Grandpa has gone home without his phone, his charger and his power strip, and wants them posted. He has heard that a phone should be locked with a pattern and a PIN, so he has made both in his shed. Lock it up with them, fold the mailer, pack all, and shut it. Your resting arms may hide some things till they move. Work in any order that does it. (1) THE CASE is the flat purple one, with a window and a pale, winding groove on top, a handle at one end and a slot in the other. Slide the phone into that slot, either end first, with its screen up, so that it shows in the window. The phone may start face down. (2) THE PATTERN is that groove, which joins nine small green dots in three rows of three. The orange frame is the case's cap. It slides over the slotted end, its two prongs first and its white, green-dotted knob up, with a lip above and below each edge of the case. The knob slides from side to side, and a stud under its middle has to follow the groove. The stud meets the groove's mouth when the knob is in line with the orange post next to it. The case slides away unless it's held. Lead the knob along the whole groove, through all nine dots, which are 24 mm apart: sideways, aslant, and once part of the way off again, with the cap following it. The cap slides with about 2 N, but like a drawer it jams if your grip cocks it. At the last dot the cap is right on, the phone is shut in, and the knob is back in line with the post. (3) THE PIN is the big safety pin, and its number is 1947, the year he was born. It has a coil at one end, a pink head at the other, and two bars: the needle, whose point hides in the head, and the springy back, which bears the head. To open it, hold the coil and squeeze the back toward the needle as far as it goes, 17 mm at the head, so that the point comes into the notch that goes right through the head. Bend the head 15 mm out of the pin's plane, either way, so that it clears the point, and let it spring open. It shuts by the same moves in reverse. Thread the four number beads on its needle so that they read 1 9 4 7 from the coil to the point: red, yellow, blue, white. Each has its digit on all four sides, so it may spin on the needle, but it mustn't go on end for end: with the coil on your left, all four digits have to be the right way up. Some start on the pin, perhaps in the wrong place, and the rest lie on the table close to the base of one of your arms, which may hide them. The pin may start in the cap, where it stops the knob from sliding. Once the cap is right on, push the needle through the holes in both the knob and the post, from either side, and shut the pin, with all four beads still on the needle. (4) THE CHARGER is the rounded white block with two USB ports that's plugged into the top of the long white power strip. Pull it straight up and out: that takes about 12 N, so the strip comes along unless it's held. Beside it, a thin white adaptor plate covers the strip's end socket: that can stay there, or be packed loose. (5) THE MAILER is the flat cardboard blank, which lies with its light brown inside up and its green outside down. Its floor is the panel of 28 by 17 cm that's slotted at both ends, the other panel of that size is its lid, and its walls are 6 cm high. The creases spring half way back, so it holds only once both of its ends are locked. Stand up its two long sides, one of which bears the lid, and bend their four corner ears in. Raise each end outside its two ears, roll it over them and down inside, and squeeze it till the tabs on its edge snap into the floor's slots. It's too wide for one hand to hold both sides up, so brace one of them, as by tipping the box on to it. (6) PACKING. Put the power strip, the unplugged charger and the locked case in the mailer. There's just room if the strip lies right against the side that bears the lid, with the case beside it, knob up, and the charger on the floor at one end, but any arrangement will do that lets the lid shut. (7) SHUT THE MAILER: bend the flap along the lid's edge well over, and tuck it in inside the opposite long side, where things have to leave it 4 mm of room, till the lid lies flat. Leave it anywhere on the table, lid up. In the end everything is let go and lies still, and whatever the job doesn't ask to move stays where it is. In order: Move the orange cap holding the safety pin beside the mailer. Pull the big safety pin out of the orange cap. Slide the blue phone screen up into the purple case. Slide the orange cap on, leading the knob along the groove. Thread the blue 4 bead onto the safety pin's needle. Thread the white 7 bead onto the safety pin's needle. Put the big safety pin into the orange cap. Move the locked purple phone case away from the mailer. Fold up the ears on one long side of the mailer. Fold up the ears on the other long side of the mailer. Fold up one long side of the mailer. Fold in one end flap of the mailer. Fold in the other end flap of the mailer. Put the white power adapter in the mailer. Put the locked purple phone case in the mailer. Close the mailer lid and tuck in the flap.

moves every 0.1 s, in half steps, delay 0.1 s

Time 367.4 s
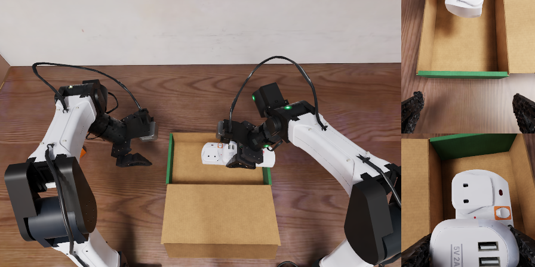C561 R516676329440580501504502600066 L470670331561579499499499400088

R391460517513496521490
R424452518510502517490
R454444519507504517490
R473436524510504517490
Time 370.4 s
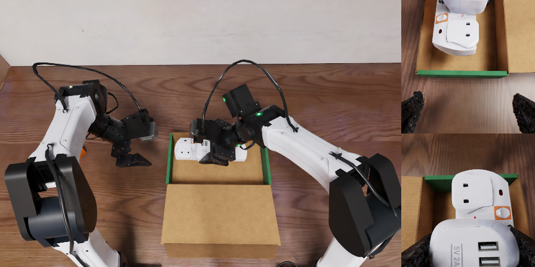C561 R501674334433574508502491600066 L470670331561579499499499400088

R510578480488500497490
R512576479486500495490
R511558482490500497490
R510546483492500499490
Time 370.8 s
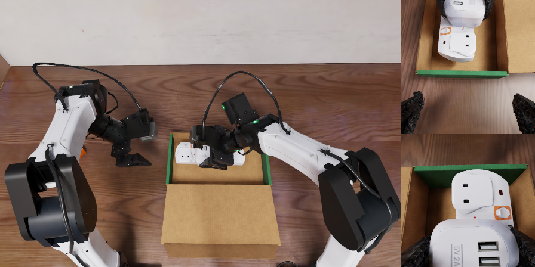C561 R501684333434575506502494600066 L470670331561579499499499400088

R510542483492500499490
R510546483490500497490
R511546482489502495490
R513542481489502495490
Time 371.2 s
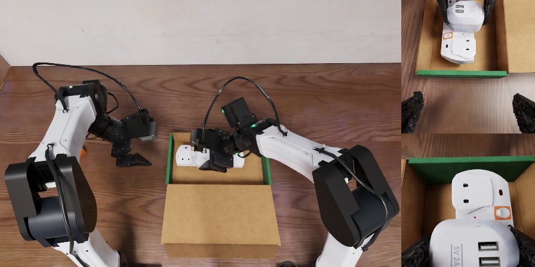C561 R501688332434575506503495600066 L470670331561579499499499400088

R513538481489502495490
R514536482491502494490
R516538481491502494490
R517538480490502493490
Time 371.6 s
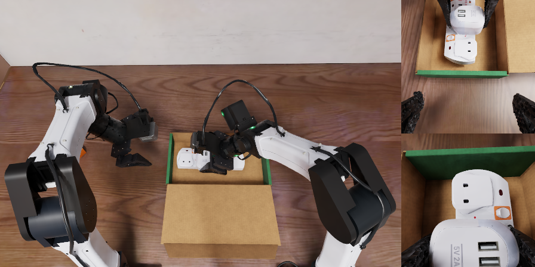C561 R502690332435576505503497600066 L470670331561579499499499400088

R516536481491502494490
R514530485492502493490
R514526485494502495490
R512524486494502495490
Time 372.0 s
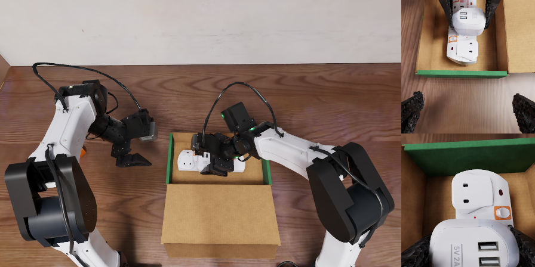C561 R502691331435576504503498600066 L470670331561579499499499400088

R512524486494502495490
R512524486494502495490
R512524486494500495490
R512522486494500495490
R512522486494500495490
R512522486495502496490
R512520486495502496490
R512522486494500495490
R512520486494500495490
R512520486495500496490
R511520487495502496490
R512520486495502496490
R512520486495500496490
R512520486495500496490
R512520486495500496490
R512520486495500496490
R512520486495500496490
R510516490495500496490
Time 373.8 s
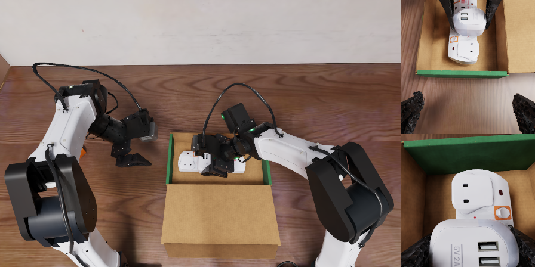C561 R503693330436576503503499600066 L470670331561579499499499400088

R509514491
R509514491
R507514490
R509522489
R511526487
R511530487
R509528489
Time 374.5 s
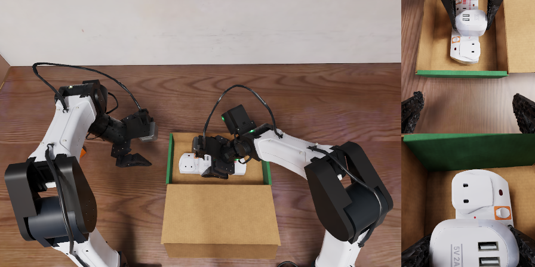C561 R503695329436577502503500600066 L470670331561579499499499400088

R509526489
R509524489
R511526487
R509530486
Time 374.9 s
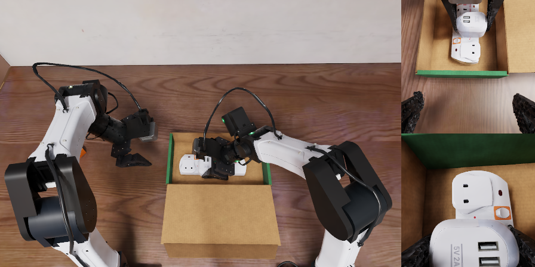C561 R503695330436577503503499600066 L470670331561579499499499400088

R511530485
R512530486
R512530486496500495490
R512530486496500495490
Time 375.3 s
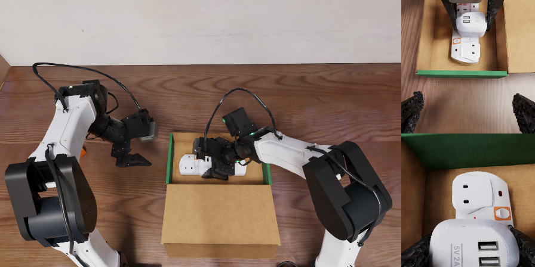C561 R503695330435576503503499600066 L470670331561579499499499400088

R512530486496500495490
R513530488497500492490
R513530488497500492490
R515530489497500492490
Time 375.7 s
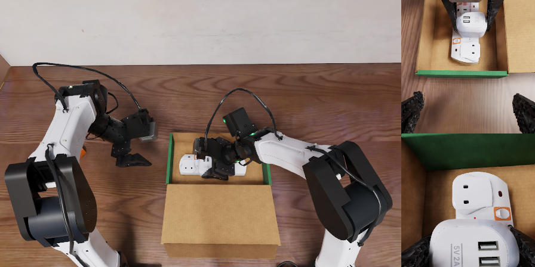C561 R503695330434575503503499600066 L470670331561579499499499400088

R510520493498500494515
R506512495498500497515
R513488498499500498513
R520464500
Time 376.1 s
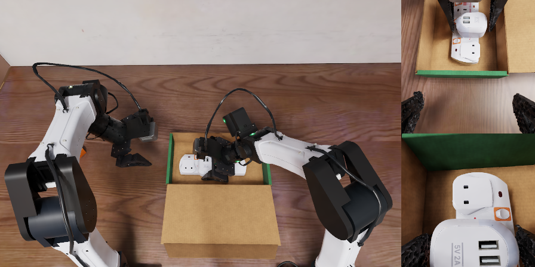C561 R503695329434575502503500600079 L470670331561579499499499400088

R530446500496508498500
R535430511496518498500
R537444513479544495500
R535468514460566492500
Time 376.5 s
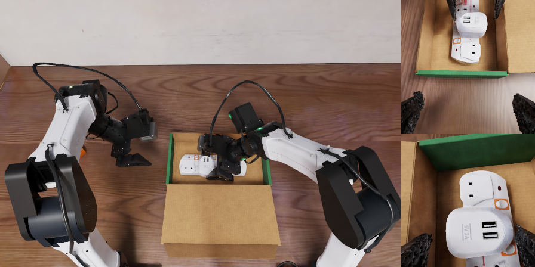C561 R507687328434576502510506599079 L470670331561579499499499400088

R538490512443584487500
R542498514437594482500
R545496517436600480500
R544492520439602480500
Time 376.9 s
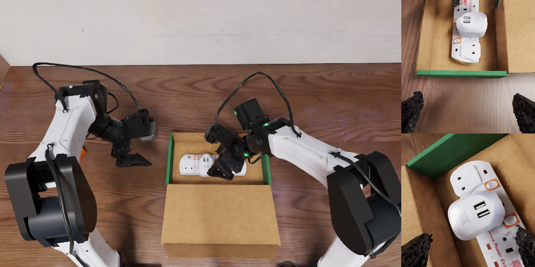C561 R512686328440580502548534581079 L470670331561579499499499400088

R545492521439604480500
R547494520439604480500
R547494520437604479500
R546500519437604479500
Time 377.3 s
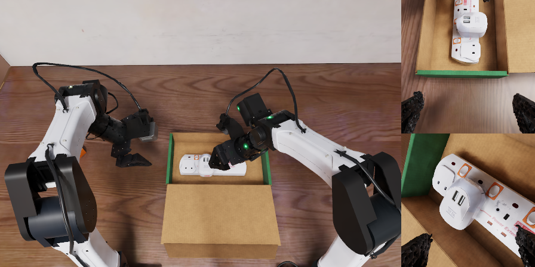C561 R517684329448585500580549535079 L470670331561579498499499400088

R535506517455576483500
R525518511472548486500
R522524506485524486500
R521522505491514487500
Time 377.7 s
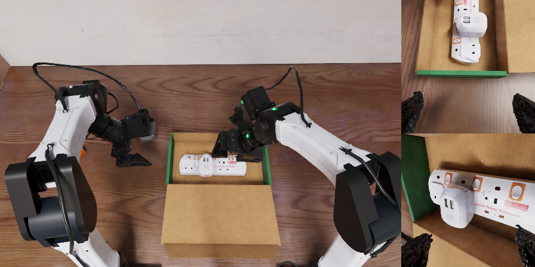C561 R520683330450587500587550502079 L470670331561579498499499400088

R519520506495510486500
R519520506496508488500
R518520504496506488500
R518520504497506490500
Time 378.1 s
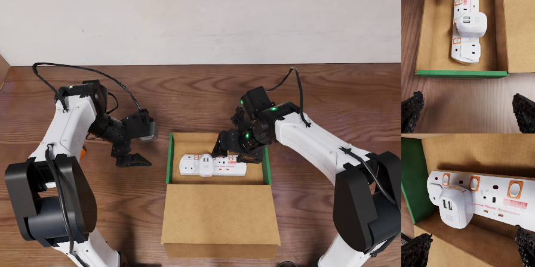C561 R520683331451587500587549500079 L470670331561579498499499400088

R518520504497504490500
R518520504497504490500
R518520504497504490500
R518520504497504490500
R518520504497504490500
R518520504497504490500
R517520503497504490500
R517520503496504488500
R514518502497504490500
R512516503499504491500
R512514503499504491500
